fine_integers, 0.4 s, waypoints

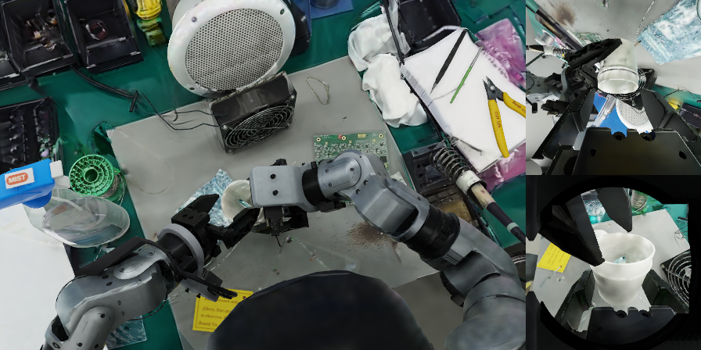R 244 1 63, 13 75 -65, 99 -17 -1, 59. L 244 29 114, 44 -70 -55, 54 70 -46, 64. Camera 113 26 714, 25 -8 -96, -29 -96 0
24435,141,6284,-18743,-15685,-8556,5915,24364,2906,11428,4835,22556,-8833,6404

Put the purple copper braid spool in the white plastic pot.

24473,149,6378,-17981,-15129,-9348,1811,24603,4051,13459,4827,22531,-8841,6392
